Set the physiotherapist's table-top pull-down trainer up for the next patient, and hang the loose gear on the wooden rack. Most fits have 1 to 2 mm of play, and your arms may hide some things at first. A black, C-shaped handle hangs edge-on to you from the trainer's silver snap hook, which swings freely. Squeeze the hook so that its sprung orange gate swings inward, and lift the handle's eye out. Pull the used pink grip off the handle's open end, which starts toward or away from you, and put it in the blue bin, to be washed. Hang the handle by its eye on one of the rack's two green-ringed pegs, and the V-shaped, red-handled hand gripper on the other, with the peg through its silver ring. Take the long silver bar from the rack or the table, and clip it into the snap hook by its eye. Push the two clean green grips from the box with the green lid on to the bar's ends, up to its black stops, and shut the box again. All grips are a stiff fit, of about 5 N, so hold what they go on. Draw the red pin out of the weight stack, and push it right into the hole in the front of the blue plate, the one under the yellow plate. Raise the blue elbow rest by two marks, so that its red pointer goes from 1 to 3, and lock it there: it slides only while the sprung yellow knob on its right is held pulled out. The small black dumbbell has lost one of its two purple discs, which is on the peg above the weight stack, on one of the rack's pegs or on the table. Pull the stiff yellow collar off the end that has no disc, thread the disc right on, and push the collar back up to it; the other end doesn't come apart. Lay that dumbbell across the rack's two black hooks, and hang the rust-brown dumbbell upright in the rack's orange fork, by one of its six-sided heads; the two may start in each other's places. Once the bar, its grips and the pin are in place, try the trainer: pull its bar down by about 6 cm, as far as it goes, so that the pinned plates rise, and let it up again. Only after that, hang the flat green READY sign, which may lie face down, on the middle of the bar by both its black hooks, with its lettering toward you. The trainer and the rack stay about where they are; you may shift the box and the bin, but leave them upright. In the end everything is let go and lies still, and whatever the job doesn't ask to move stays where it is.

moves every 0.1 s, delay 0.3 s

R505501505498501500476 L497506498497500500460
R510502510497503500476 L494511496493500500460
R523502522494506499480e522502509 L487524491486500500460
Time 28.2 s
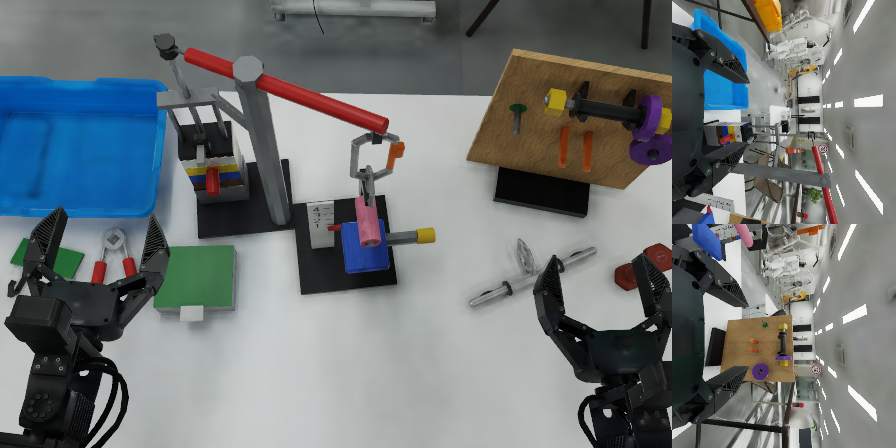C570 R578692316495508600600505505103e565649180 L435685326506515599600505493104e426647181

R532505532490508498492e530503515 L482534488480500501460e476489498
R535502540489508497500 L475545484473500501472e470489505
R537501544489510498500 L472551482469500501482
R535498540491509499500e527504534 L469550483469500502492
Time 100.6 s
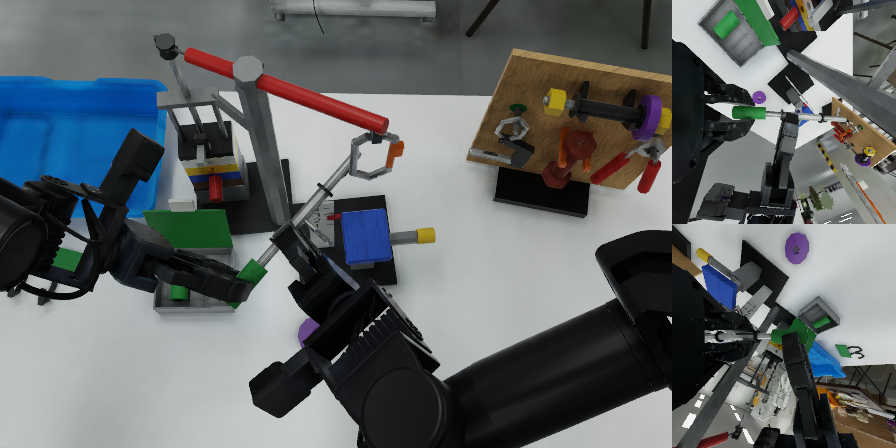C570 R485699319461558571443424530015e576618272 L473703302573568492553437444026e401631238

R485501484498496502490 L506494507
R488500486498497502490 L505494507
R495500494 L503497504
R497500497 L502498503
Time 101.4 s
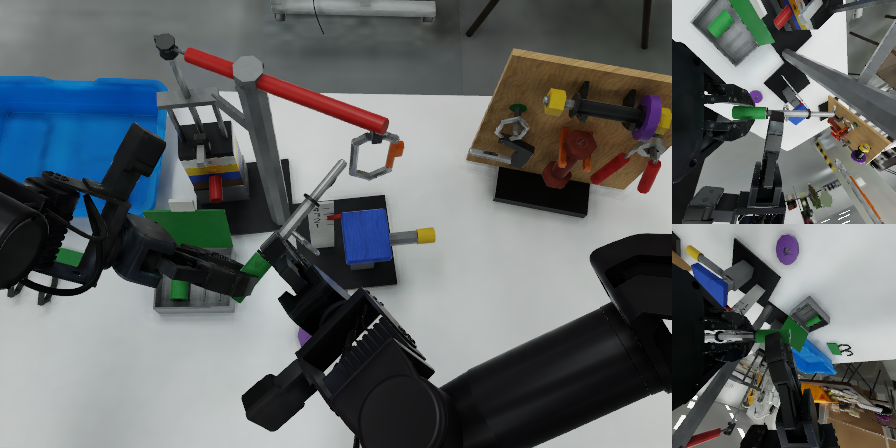C570 R482699315457558569443423529015e576618272 L475701304574567493552437442026e401631239

R499501498
R499501498
R499501498
R499501499
R499501499
R499501498
R499500498 L500500500500500500514
R499500498 L500500500500500500510
R499501499 L500500500500500500507
R505500506 L498501498
R504500505 L498501498
R503500503 L498501498
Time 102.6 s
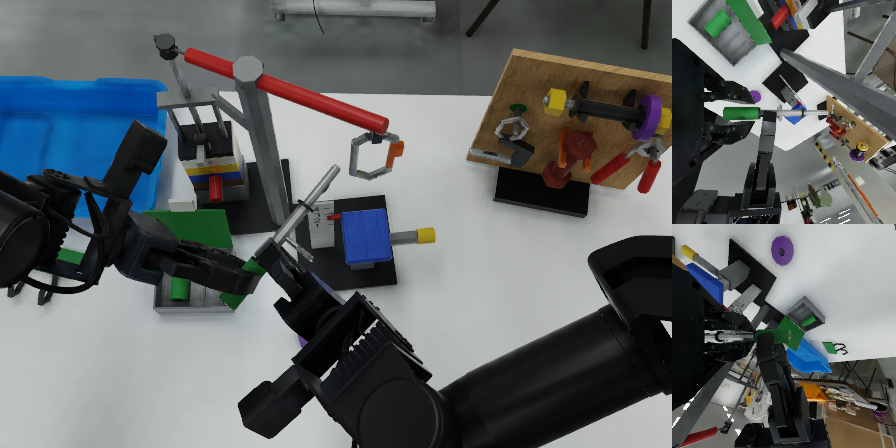C570 R480699313455559567443423529015e576619272 L475701305574567493551437442034e401631239

R502500503 L499501498
R504498498499503503490 L493496499499500501510
R506497493498505507490 L488490500499500500510
R510494480494511516490 L482488503501498502508
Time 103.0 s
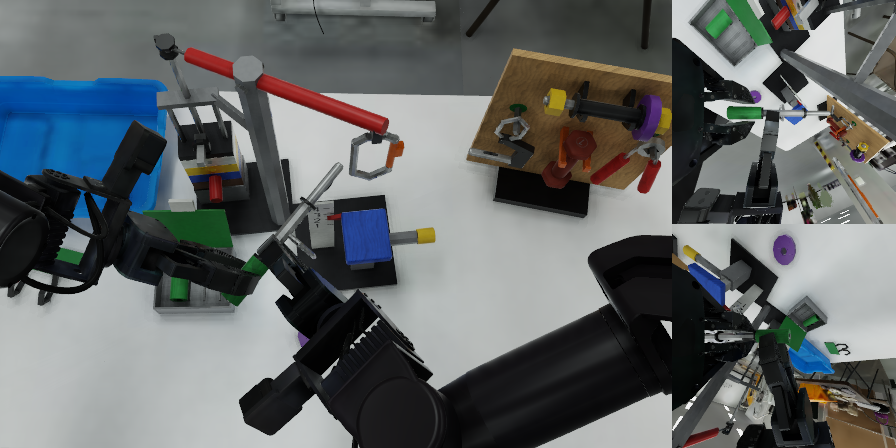C570 R481699314456558568443423529015e576619271 L475701304574567493552437442035e401630239

R514491472491516523490 L478491504501496504500
R520490463485521533490 L473513506502491513490
R524487459482524541490 L471530509502485519489
R528481467482525545490e553532399 L475542504501481522490
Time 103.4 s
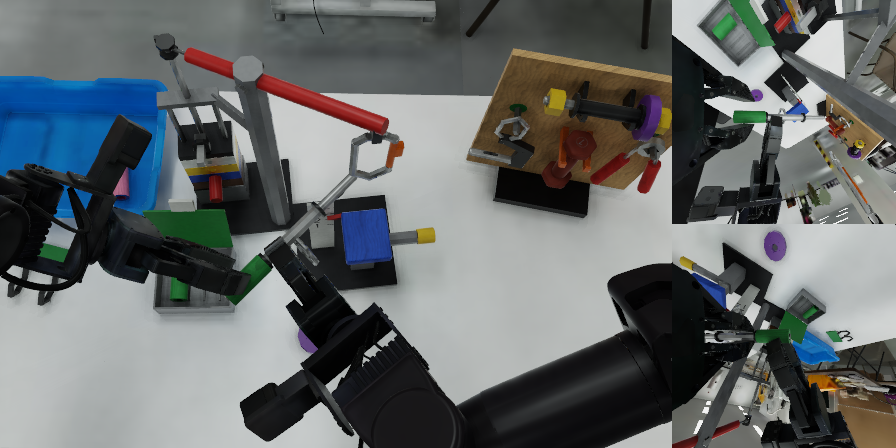C570 R484694310454552573465415539015e585627260 L471696304574567494552437443046e400630237

R528481473481524546490e544515405 L474547502501478524494
R535491478479522545500 L483543501502477522500e536536478
R533490483479520545500 L483544502502477522500e542533480
R534489493480517545505 L480545501502477523500
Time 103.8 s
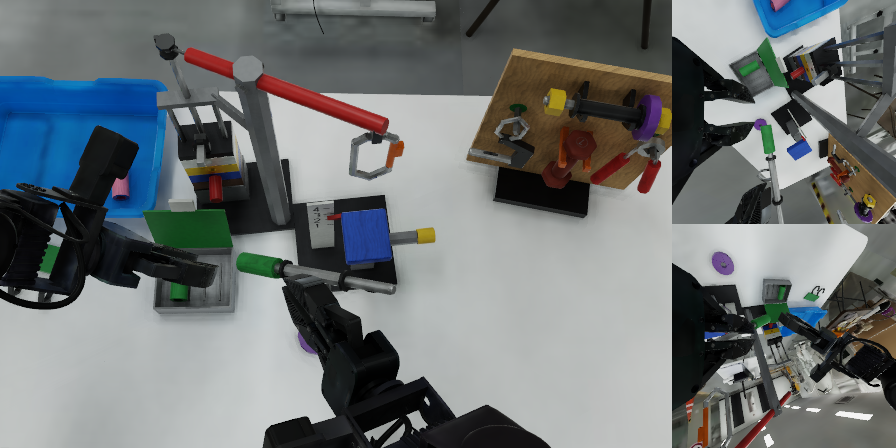C570 R490686298449538577527422557006e600639233 L458709309549586512580460456036e403635232

R500500500500500500505 L500500500500500500500
R500500500500500500505 L500500500500500500500
R496485501498502511505 L474504510503494511500
R505500500498502504505 L508508495
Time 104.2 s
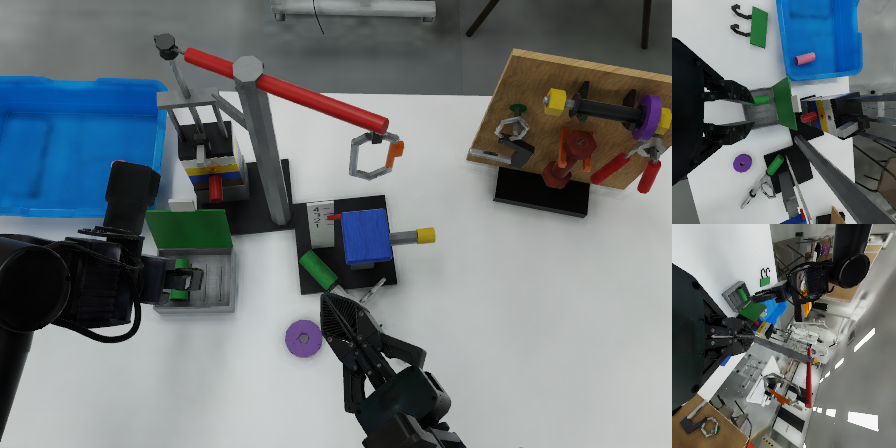C570 R500683293449529581571461559000e611637211 L455723309525594523595481477035e417647225

R501503499499500500505 L502502499
R500501499499500500505
R500500499
hold
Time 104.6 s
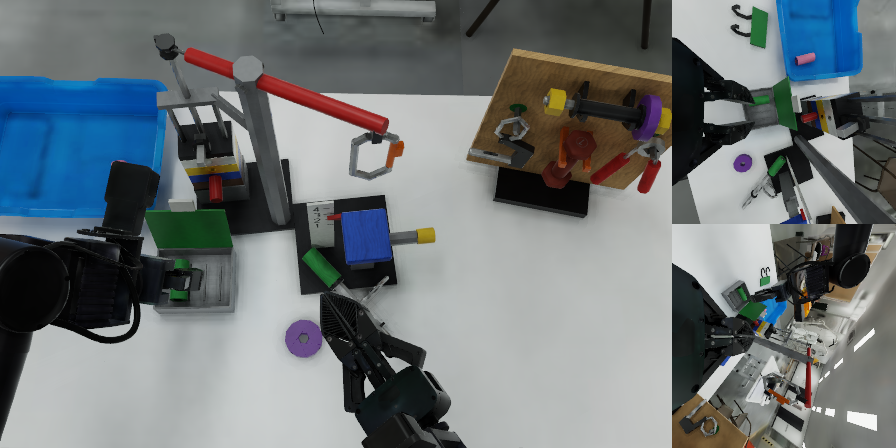C570 R499678293448525581575469558001e610637211 L448724312514595527598491481035e417647225

hold
hold
hold
hold
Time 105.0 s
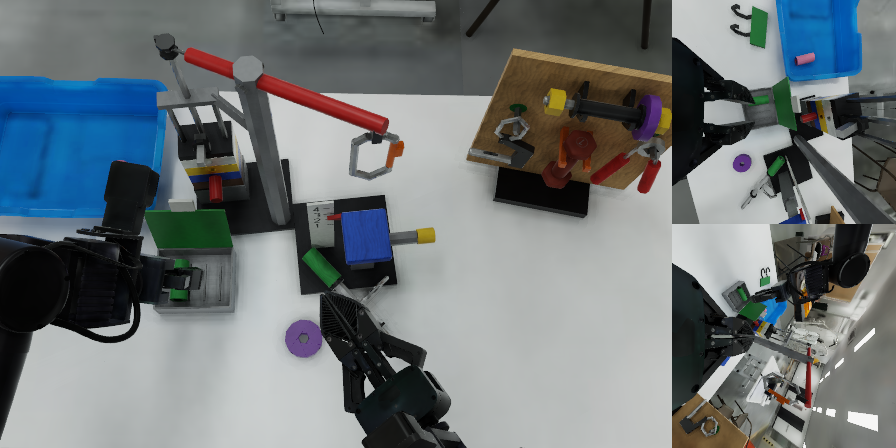C570 R499678293448525581575469558001e610637211 L448724312514595527598491481035e417647225

R502507501498501498532 L499504500500498502500
R503513501495501496532 L498508500500496504500
R505526503489503492523 L498517499500492507500
R507537505485505488508 L495524499500488511500e520509497
R508547507481506484500 L499525497500488510500e519507498
R510554509478507482500 L499524497500491509500
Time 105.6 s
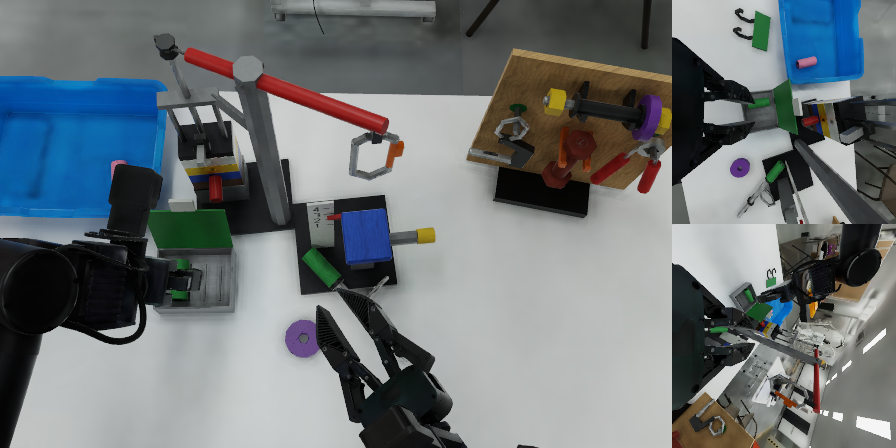C570 R501687293452537579574470559031e608639212 L445728313505596529599499488035e421648224

R510555512477507481500 L501517498500494506500
R510556513476508480500 L503511498499496503500
R508552514478508482500e434520526 L502504500
R505549513480507484500e436511531 L502500501
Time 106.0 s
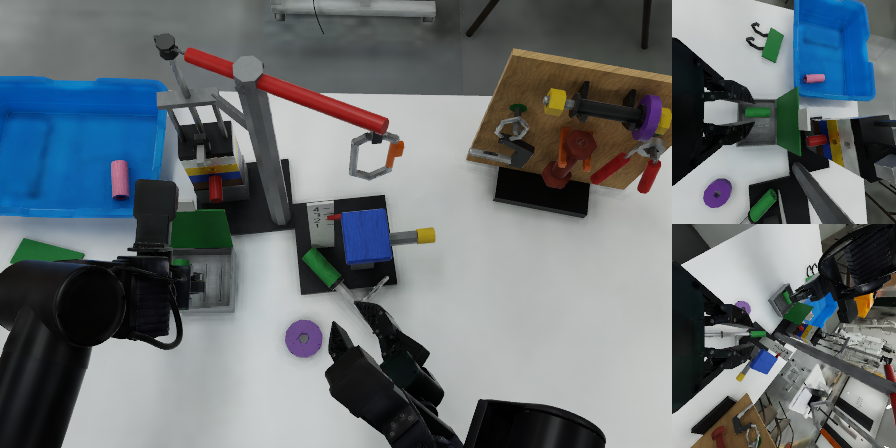C570 R507712293473573563572471563032e596645218 L444737312488595529599512502035e427651224

R504541509483506487500 L501498502e491497502
R503532510487504489500 L500498502e490496502
R501520507491503493500 L497499502
R500511506495502495500 L499499502
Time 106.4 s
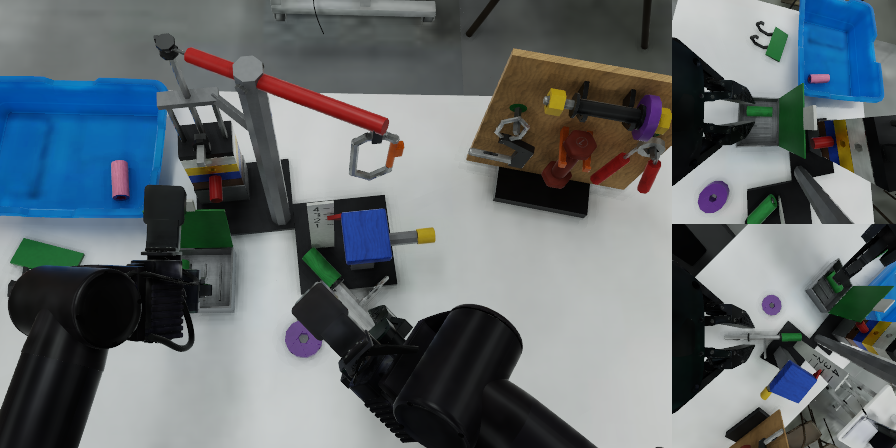C570 R512731295496591541571474565032e576651227 L444738311487595528599513504035e429652224

R499504504498501498500e494495514
R499500503e501496510
R502499505
R501500502
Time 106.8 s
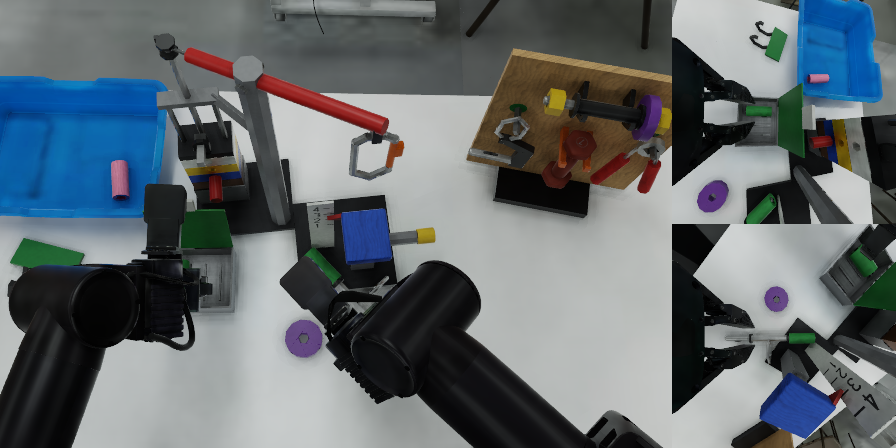C570 R512740296506596529572476565032e565650236 L444738312486595528599513503035e428651224

hold
hold
R500507505501499499495 L498508502
R500515508502499499495 L496517505501500501500
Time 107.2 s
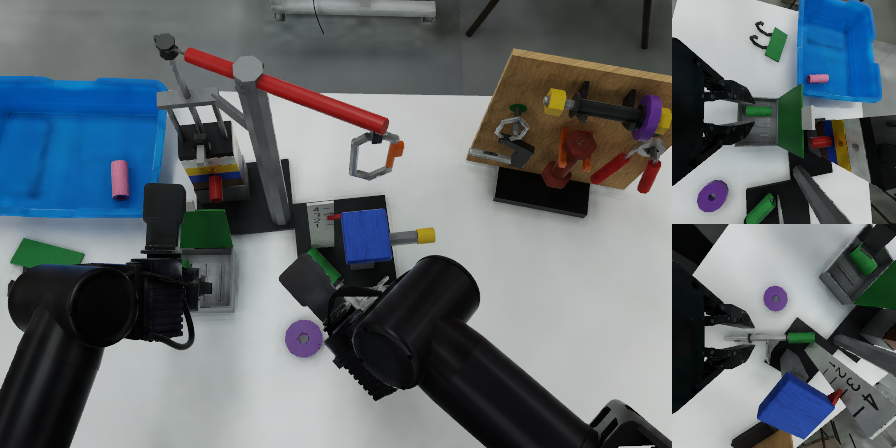C570 R513740297506595529572475565032e565649237 L444738312486595528599513504035e427651225

R501521511503499498500 L494524506
R500524512503499498500 L495527507
R500520509e495494513 L495521506
R500514506e497495512 L497515505
R503506507501499499477 L500507503500500500478
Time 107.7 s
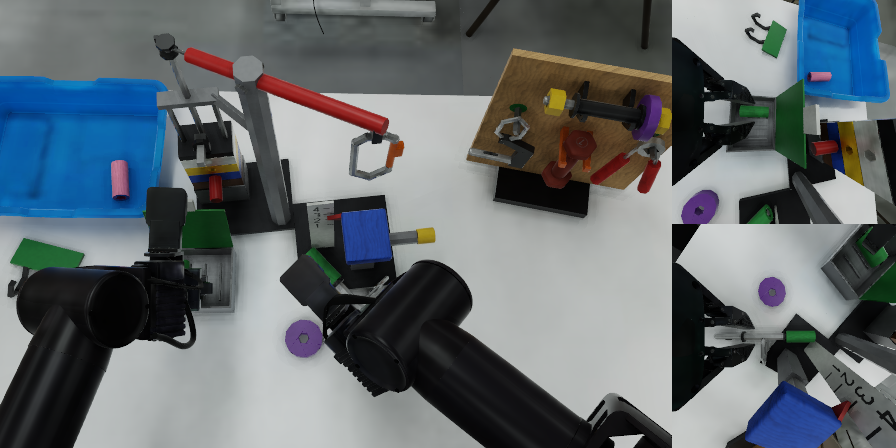C570 R513748301508594533571472565028e564648240 L442747315486595529599514504035e427650227

R501501503501500500477 L500502501500500500478
R499499501501500500484 L501500500500500500483
R499500500500500500491 L501501500500500500487
R499500500500500500491 L500501500500500500487
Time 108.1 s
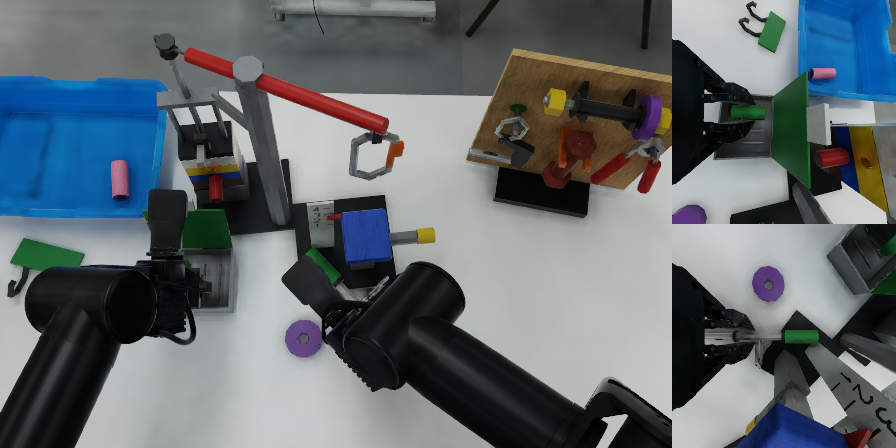C570 R514751303508594533570471565015e563647243 L441750316485595529599514504026e428650230

R499500500500500500491 L500500500500500500487
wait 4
R500493496 L500492500
R500486491 L500483500
R499476484501500502490 L501473499501501499490
R500468478501501502490 L502467498502502498490
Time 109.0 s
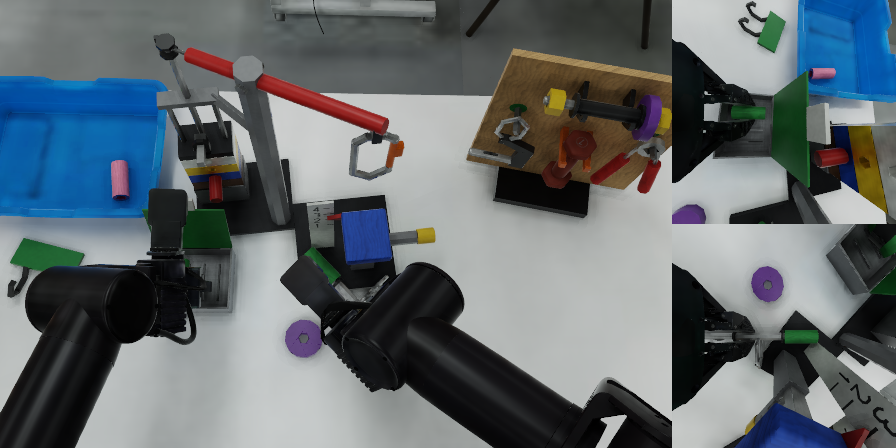C570 R513750302509594533570470565015e564647242 L441749316485595529599514504026e427650229

R495467480507505509490 L511473492506508492490
R488468486512508516490e538507464 L520481487510513487490
R487465485516510522490e548503457 L525486475513518485490
R486458488519511526490 L533485470516522483490
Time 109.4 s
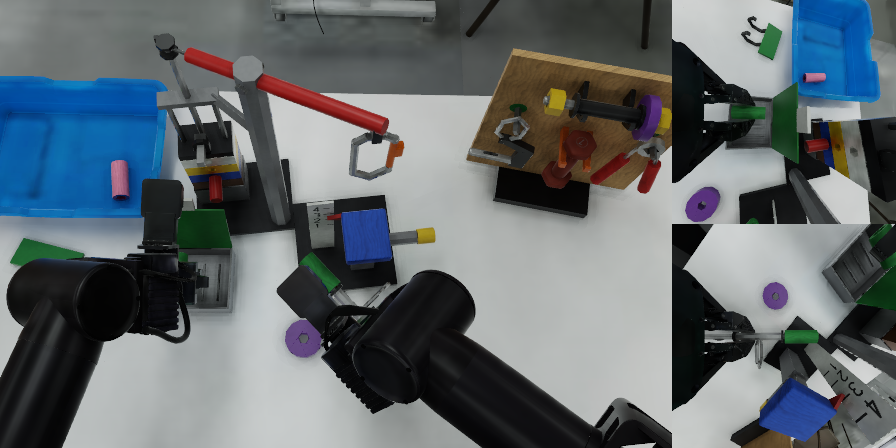C570 R512739297506593537572470563015e569649235 L444739316490594532600510501026e424649225

R484456487518510529490 L534485465518523482490
R482457488516508530490 L535486463518522482490
R482457494514506531490 L535487462519520483490
R482457497513505533490 L535487463520519483490
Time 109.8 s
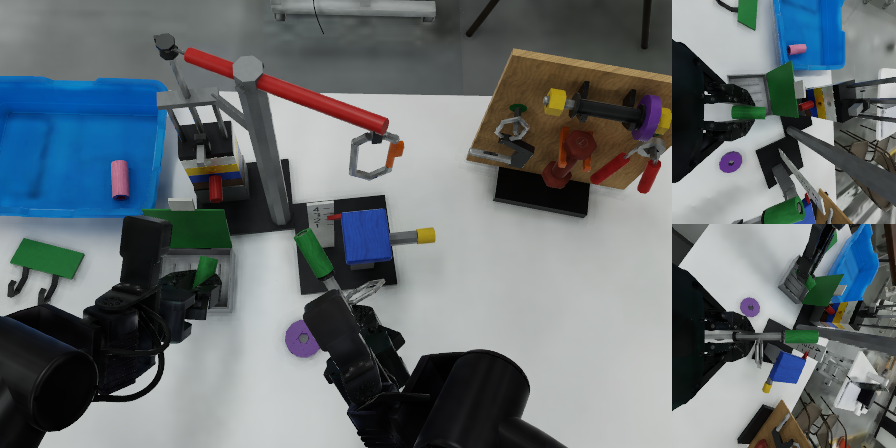C570 R504719296481574565590487541015e586650217 L459728309530579553594485469026e407643207

R484460504512504531490 L534490464520517484490
R486465507510502529490e490502477 L533490469520515484490
R488470510507501524490e486504485 L530491475517512486490
R491477510505501519490 L523493482514508489490
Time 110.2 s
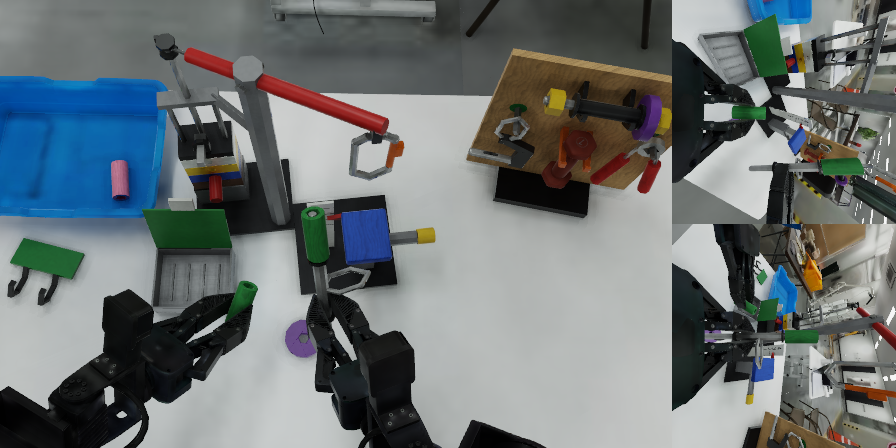C570 R496700298461546580592518535015e593648204 L472720299561552560577477441026e402638196

R494484508504500513490 L515493492510505492490
R497491505502500508490 L510497496506503495490
R499496502500500504490 L504498500503501498490
R499498501 L502500501
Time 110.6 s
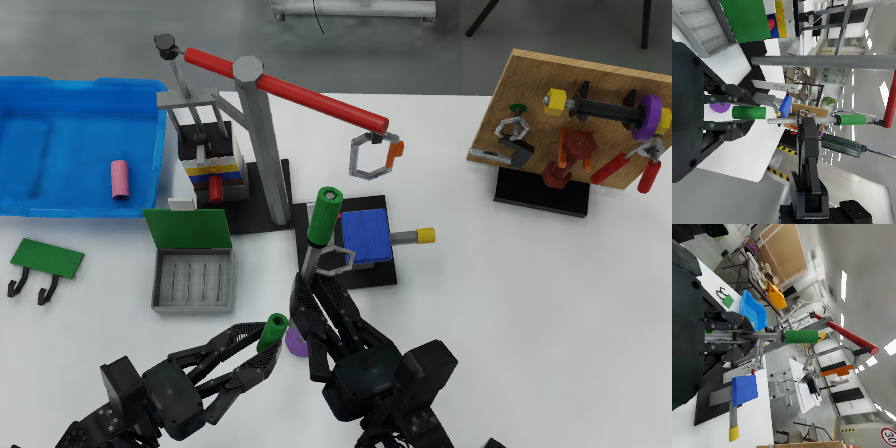C570 R491687302449520584581543539015e589649199 L483715288579523557561480423026e412644194

hold
hold
hold
hold
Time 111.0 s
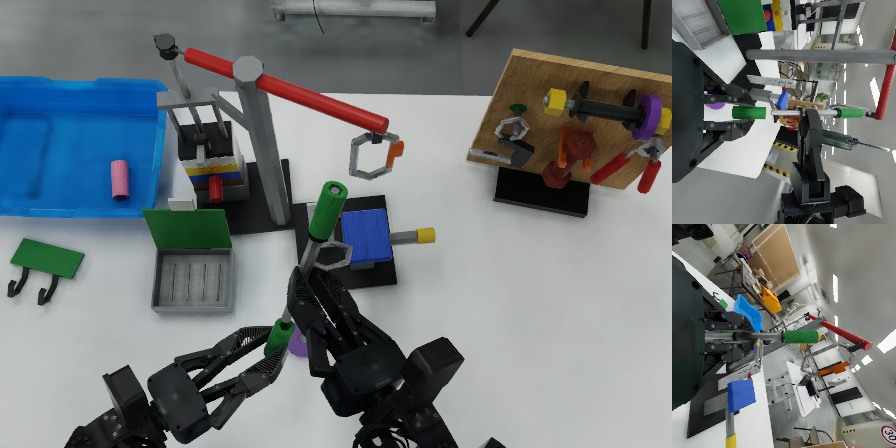C570 R490687303449518584580546539015e587650199 L484715288580520556560481422026e414646195

L500500500500498500490
L499501500499496501490
L501498500499497501490
L500495501
L500492504
L501491505
L502487507
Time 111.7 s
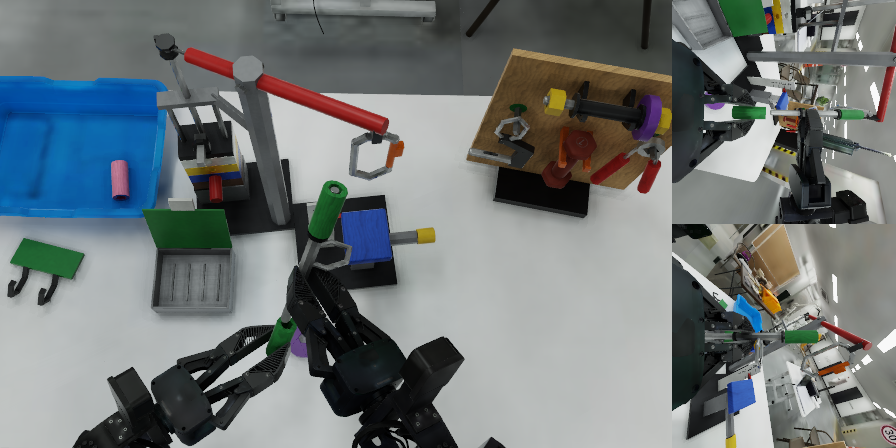C570 R490686303449518584580546539015e587650199 L485714288578521559563481424026e414645193

L502484508
R499502499 L504478511
R499505497 L507473513
R499506496 L510466516503500498490
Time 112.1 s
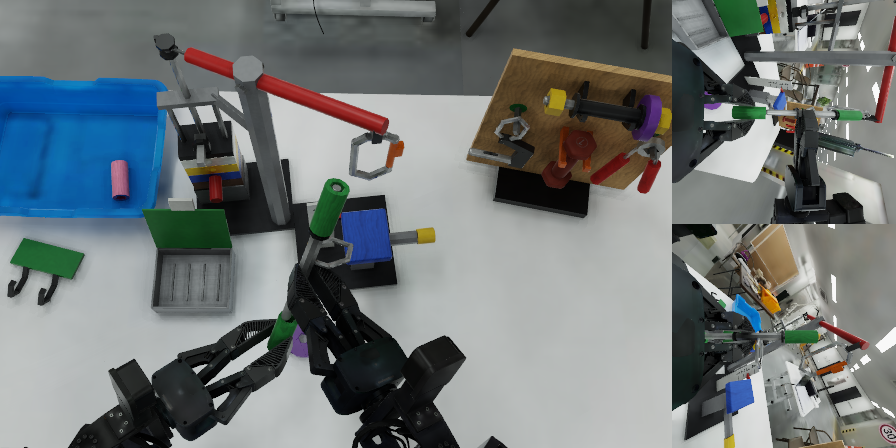C570 R491685303449517584580546539015e587650199 L486712290577523559563481425026e411644193

R497510493 L511461518504500497490
R496513491498498498490 L512461517505501496490
R495517488497498497490 L512462516506501496490
R494520487496497497490 L510466514506500496490
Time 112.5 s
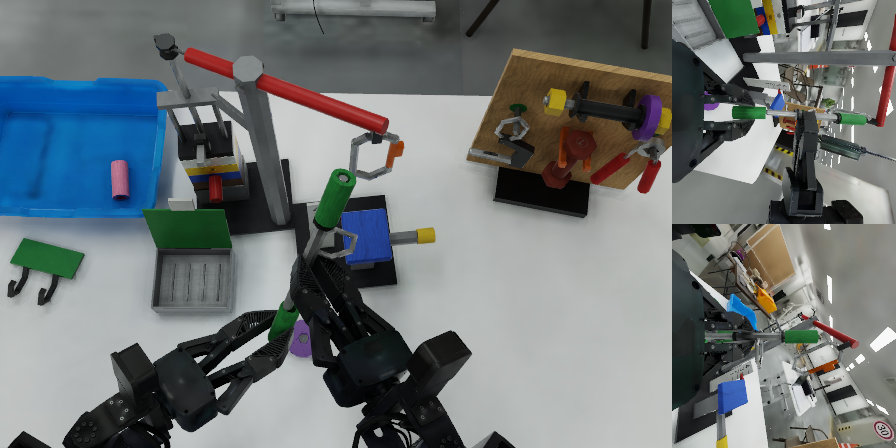C570 R492682305450514586580546538015e587650200 L486709292576527559564480426026e408641193

R494521487495497497490 L509468513506500496490
R494522486495497497490 L509469512506500495490
R495523486495497497490 L509470511506500495490
R495524486495497496490 L509471511506500495490
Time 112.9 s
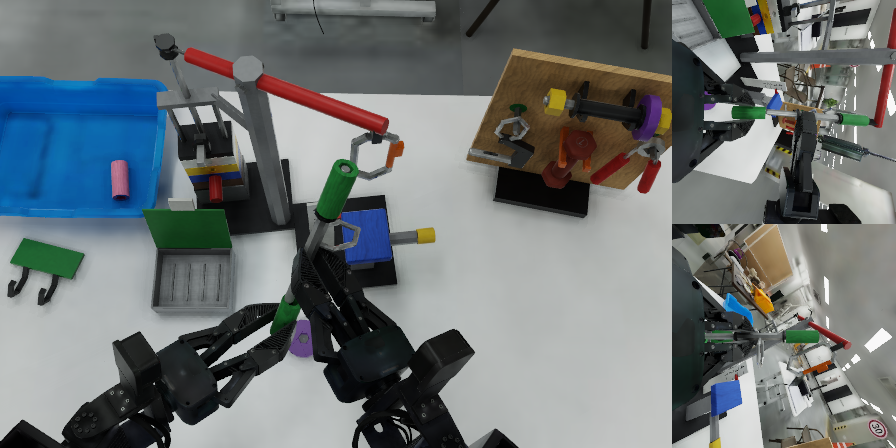C570 R492680306451512586580546539015e587650200 L487706293576529558564480426026e406640193

R495524486495497496490 L509471511506500495490
R495524486495497496490 L509471511507500495490
R495524486495497496490 L509471511507500495490
R495524486495497496490 L509471511506500495490
R495524486495497496490 L509471511506500496490
R495525486495497496490 L509472511506500496490
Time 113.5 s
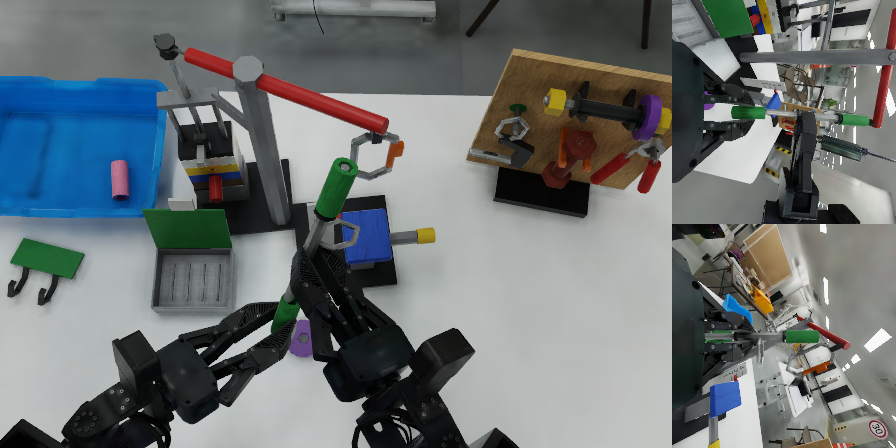C570 R492680307451512586579546539015e587650200 L487706294576528558564479426026e406640193

R495525485495497496490 L508472511506501495490
R495525485495497496490 L508472511506501495490
R495524486495498497490 L507473512506500496490
R496524486495498497490 L507473512506500496490
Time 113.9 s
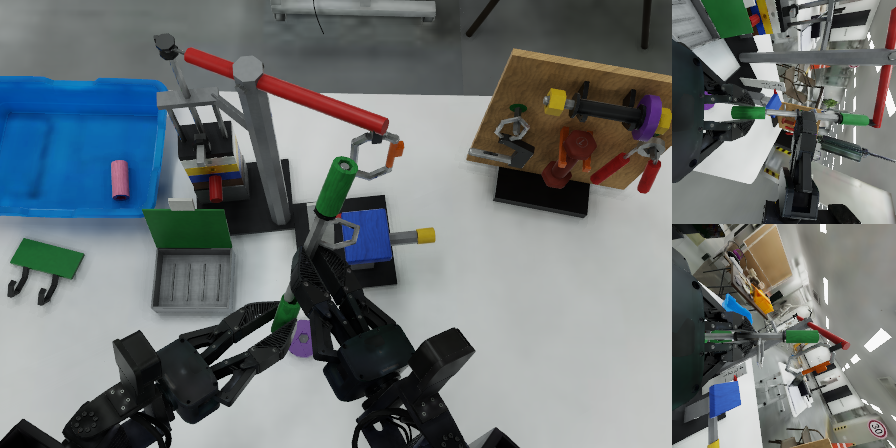C570 R492680307450512586580546539015e587650200 L488705293577528558564479426026e406640193

R496524486495497496490 L507473512506500496490
R496524485495497496490 L507473511506500496490
R496524485495497496490 L507473512506500496490
R496524486495497496490 L507473512506500496490
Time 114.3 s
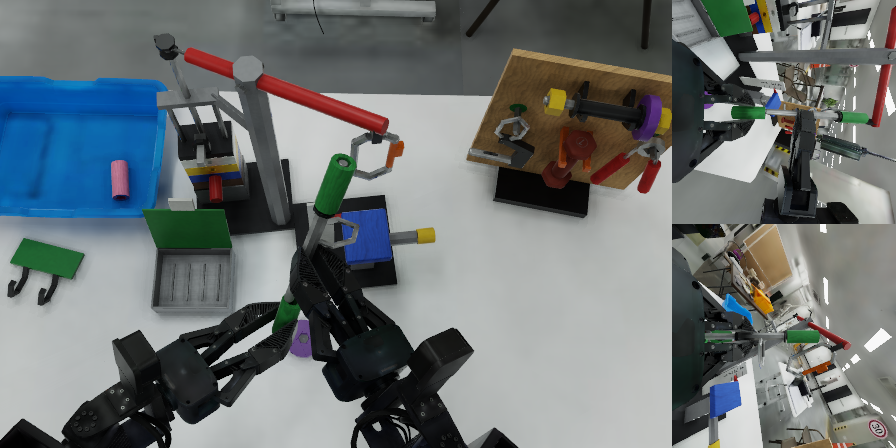C570 R492680307451512586580546539015e587650200 L488705293577528558563479426026e406640193

R496524486495497496490 L507473512506500496490
R496524486495498496490 L507473512506500496490
R496524486495498496490 L507473512506500496490
R496524486495497497490 L507473512506500496490
R496524486495497497490 L500500500500500500490
R496524486495497496490
R496521487495498497490 L500499500
R497515489496499498490 L500493504503499499490
R498513490497499498490 L500491506502499498490
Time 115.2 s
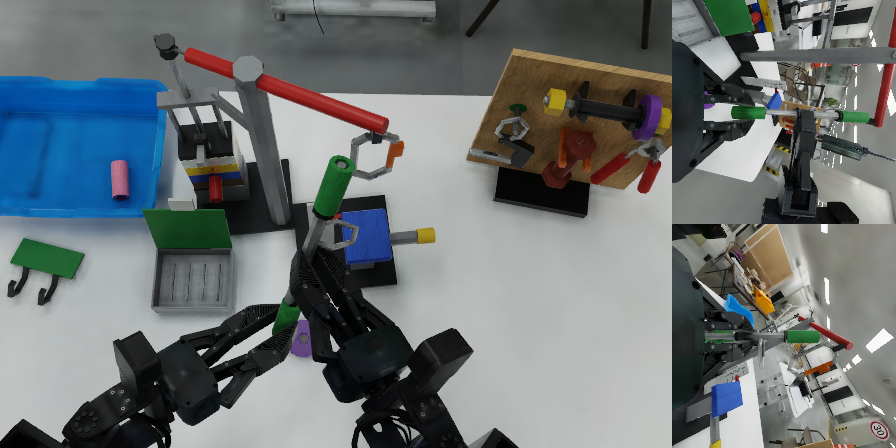C570 R491681306450513586580546539015e587650200 L488707293577529557563478426026e406640193

R497511491498498498490 L499494505504499497490
R497511492498498498490 L497497504505500497490
R499511493498499498490 L496504501506500496490
R500509494 L494509499508500495490
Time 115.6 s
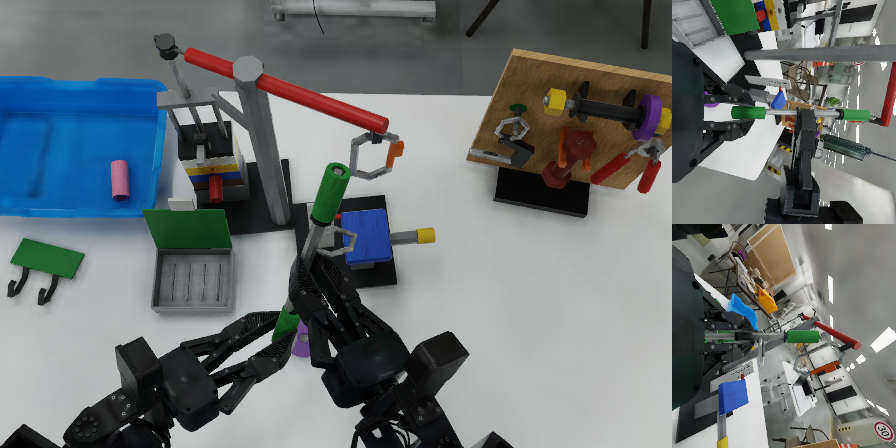C570 R491683305450515585580546539015e587650199 L487709291577528556563479425026e407641193

R501507497 L494510499506500496490
R501498501 L495509500503500498490
R501495503 L495504503
R501495503 L497502503
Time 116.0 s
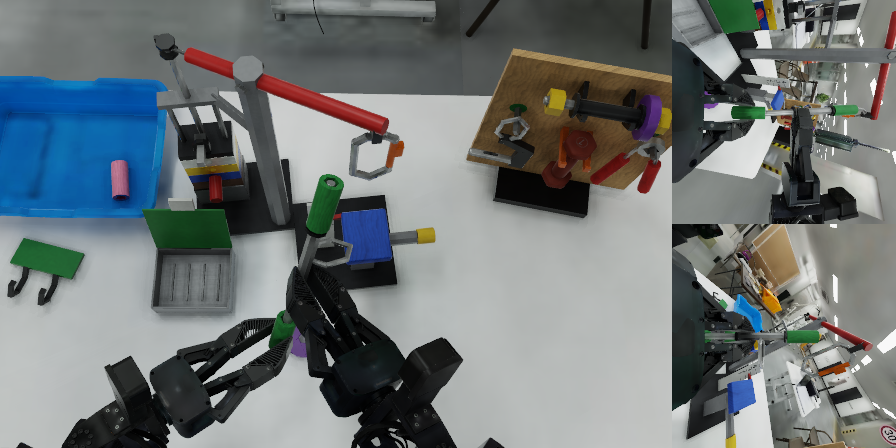C570 R490687302449519584580545539015e587650199 L486711289580520557560481422026e412644194

R501496503 L499499502
R501497503
R500498502
hold
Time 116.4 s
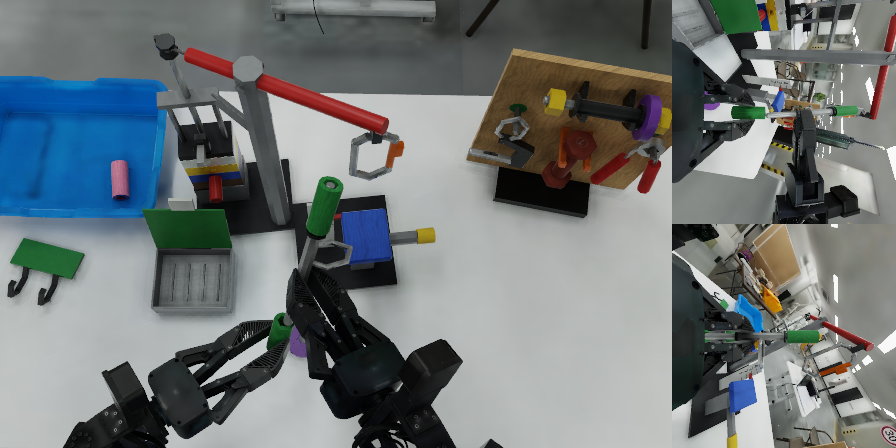C570 R490687302449519584580545539015e587650199 L485713289580518557560482422026e415646196

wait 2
L500499500497499501490
L501498498494498502490
L502498495494499502490
L502499494494500502490
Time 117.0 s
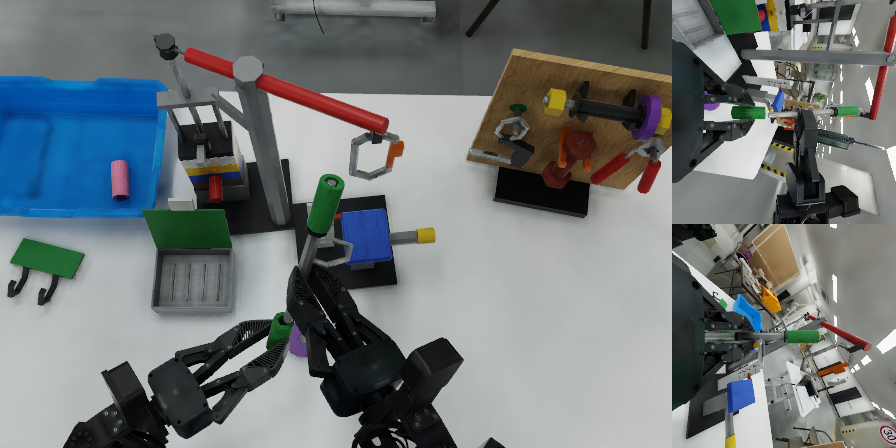C570 R490686303449518584580545539015e587650199 L485713290579519558561481423026e414645195

L501500496496500501490
L500500497
L500502498
L500502498
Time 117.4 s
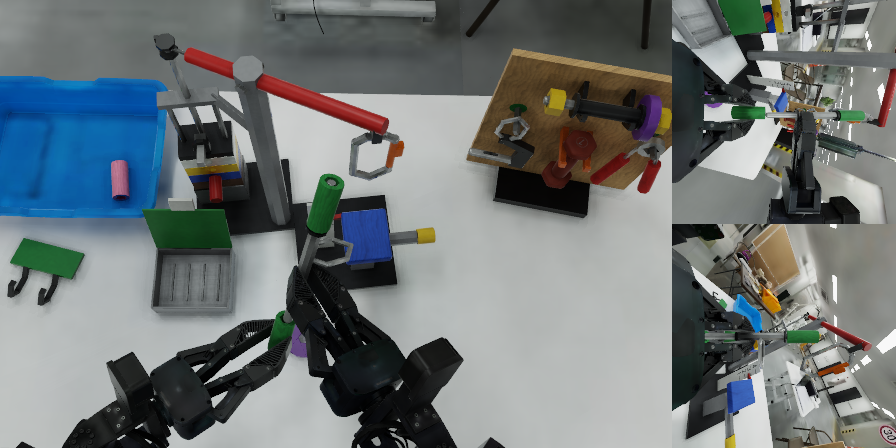C570 R490686303449518584580545539015e587650199 L486712289578525557562477425026e410643193

L500502498
L500502499
L500501499
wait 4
L500500499
L501499498
L501499498
hold
L500499500
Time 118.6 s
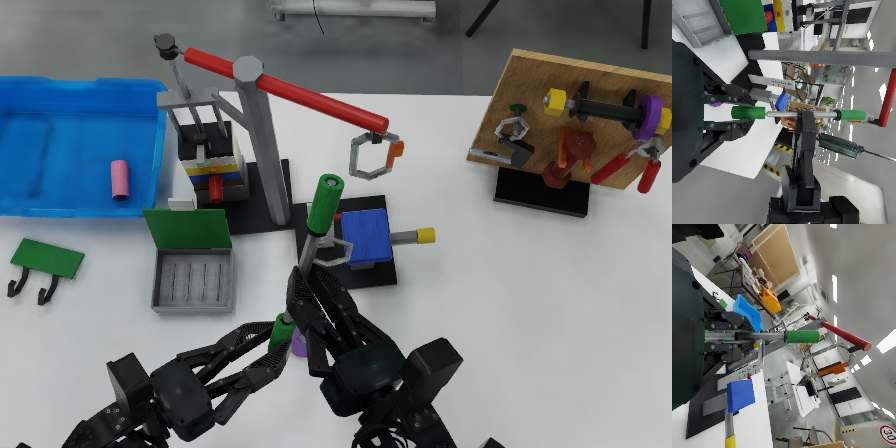C570 R490686303449518584580545539015e587650199 L486712288578526557562476425026e409642193

L501498501
L501497502
L501496503
L501495503
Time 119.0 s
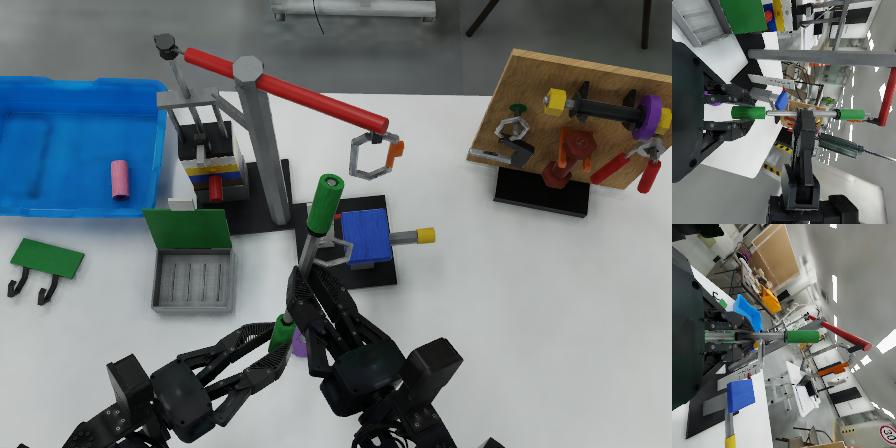C570 R490686303449518584580545539015e587650199 L486712288578526557562476425026e409642192

L501494503
L500495503
L501495503
L501497502
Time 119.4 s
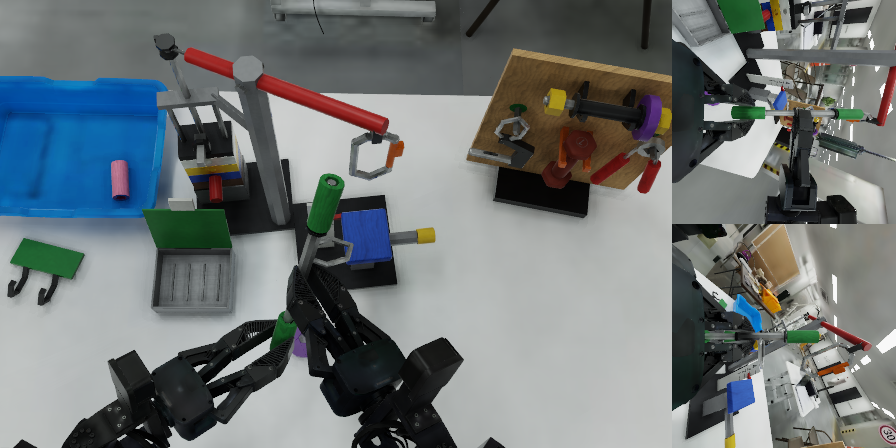C570 R490686303449518584580545539015e587650199 L486710289578526557562476425026e408642193

L500498501
hold
hold
hold
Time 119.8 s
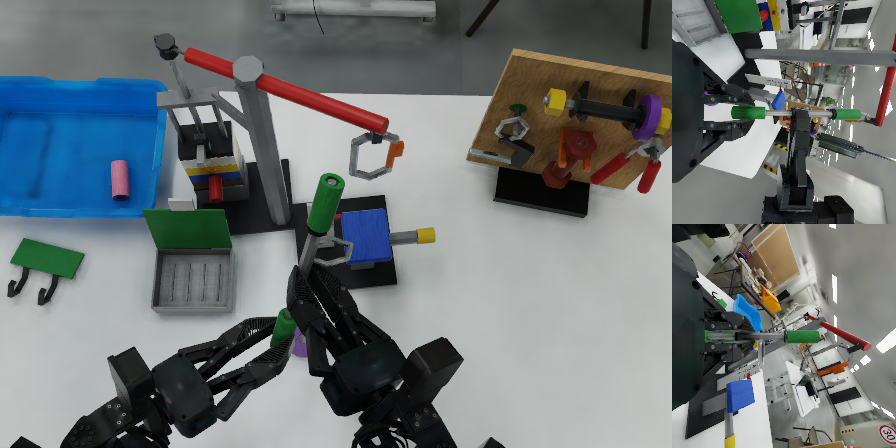C570 R490686303449518584580545539015e587650199 L487709290578526557562476425026e408641193

hold
L501494504
L503489506
L505483510
L506480511
L506477512
R499502498 L507473514
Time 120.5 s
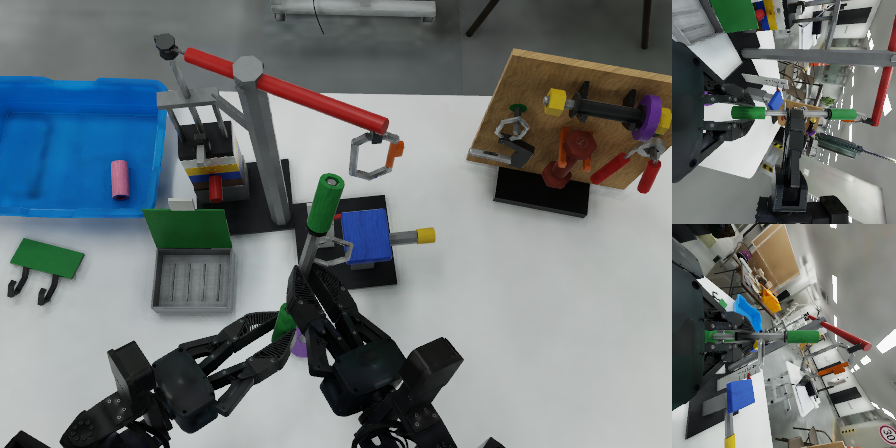C570 R490686303449518584580545539015e587650199 L487706291578526557562476425026e407641193

R500503498 L506477512
R500502499 L505484509
L503491505
L502493504
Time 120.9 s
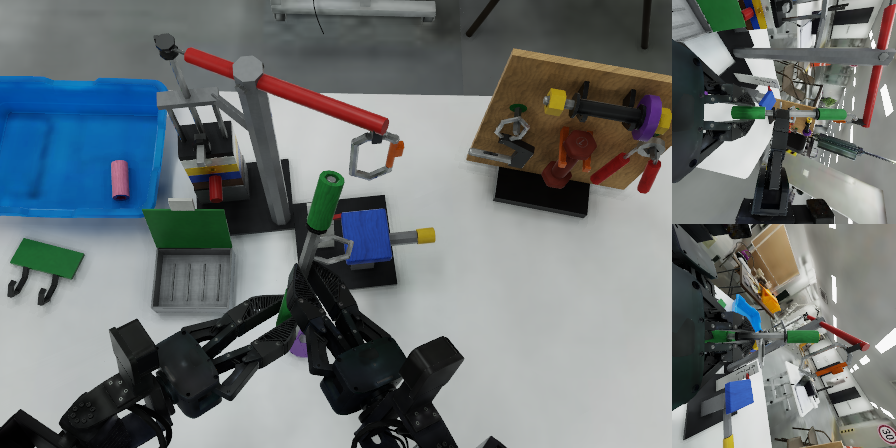C570 R490686303449518584580545539015e587650199 L489699295578527557562476426026e404639194

L501495502
L501496502
L501496502
L501496502
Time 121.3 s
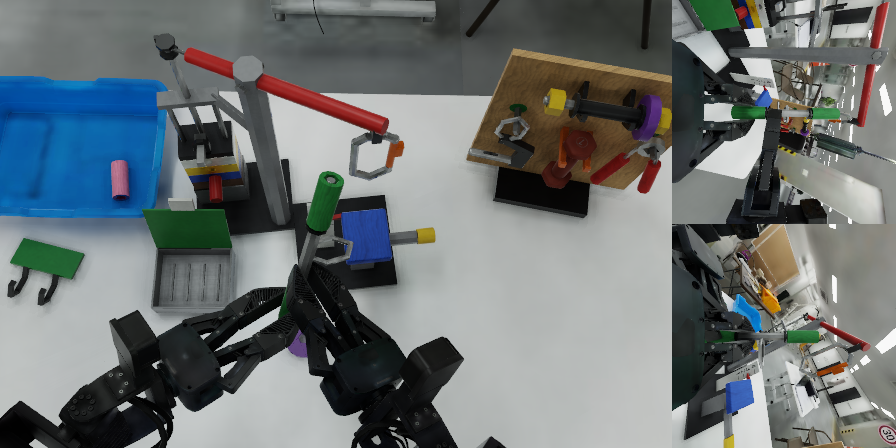C570 R490686303449517584580545539015e587650199 L490697297578526557562476425026e403638195

L501496502
L501496502
L501497502
L501497501
L501497501
L501498501
L501498501
R500502499 L501498501
R500502499
R500502499 L501499500501500500514
R500502498 L500499500500500500510
R500502498 L500502499499500500507
R500494502 L496513496497500502500
R500494503 L497510496
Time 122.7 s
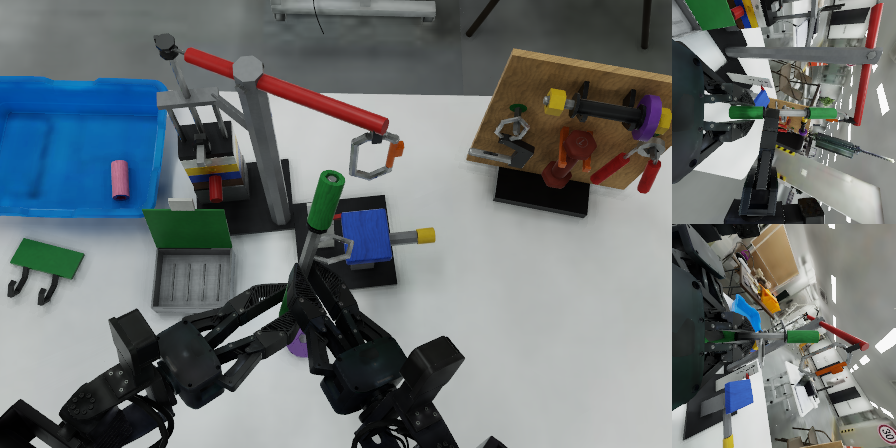C570 R490688302449519584580545539015e587650199 L491693298579523557562477425034e403639195

R500496502 L498506497
R500497502 L499504497
R502499501503501497490 L493501493500500500510
R504500500505501493490 L487498489500500500510
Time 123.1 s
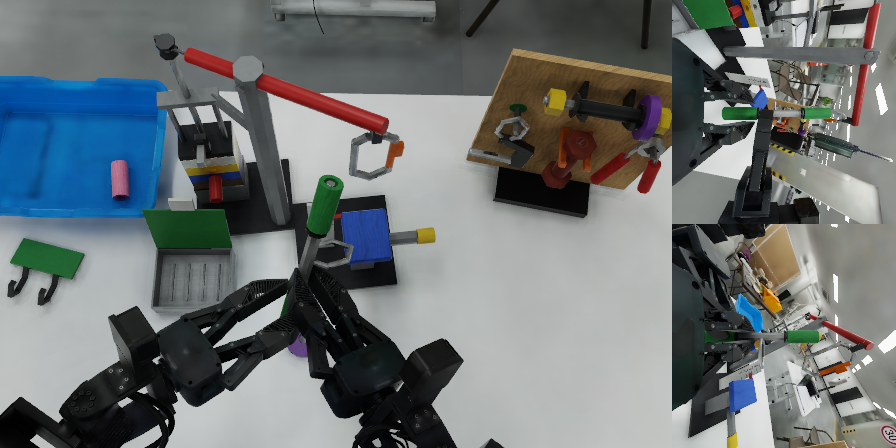C570 R490687302449519584580545539015e587650199 L491695298578525557562477425035e403638195

R509505497511502484490 L483491488499497500508
R514508495516503476490 L484484487499495499500
R518511494517505470490 L495471492498488496506
R519511494518506467490 L503463498497481494505
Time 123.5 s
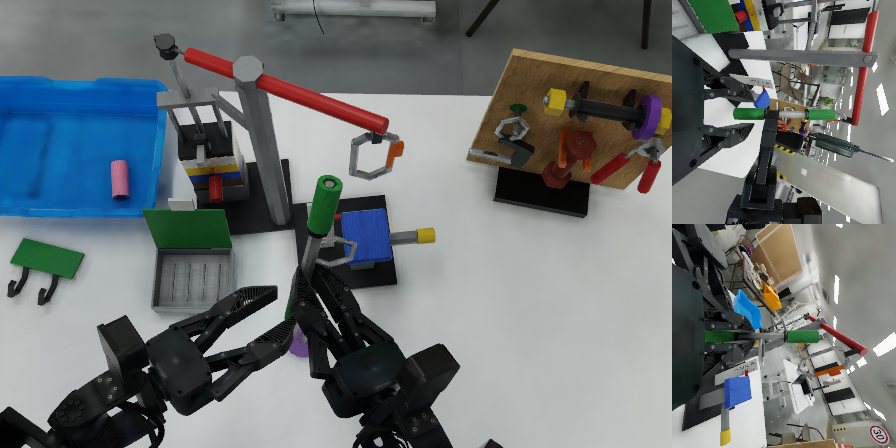C570 R493686302453516587586531541015e588650199 L486694294577526558564476427044e401635192

R516508495515504472490 L511451498496477491500
R513508496511503477490 L512448498495474490500
R509505498507503485490e498500494 L512453498496478491500
R504503498504502491490e497500494 L511462498497482492500
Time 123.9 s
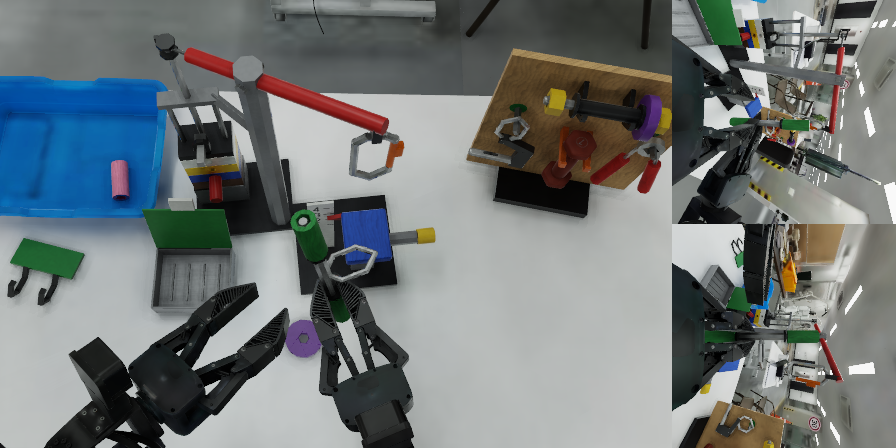C570 R499690300465513593592486536015e589649199 L485682294564524573576471442048e399631184

R503502498501502496490 L507475499498488495500
L506483499499493496500
L503492499500497498500
L502497499
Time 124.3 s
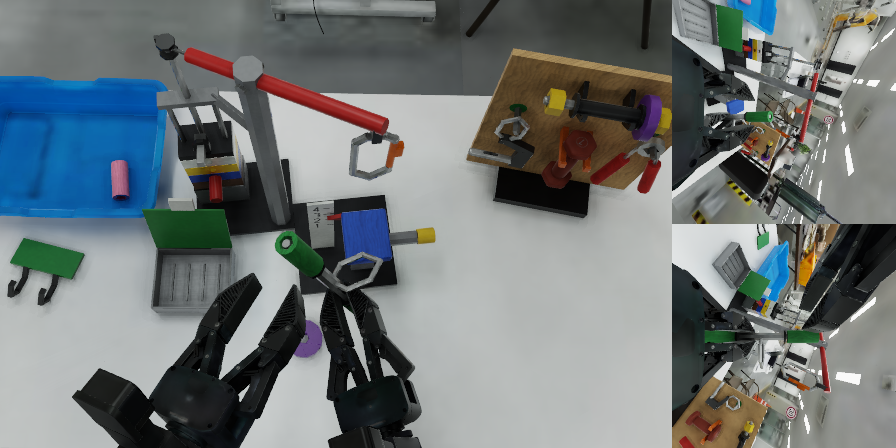C570 R502692299471511595588464531015e589649198 L488666294542522588586460469048e406632174

hold
hold
hold
hold
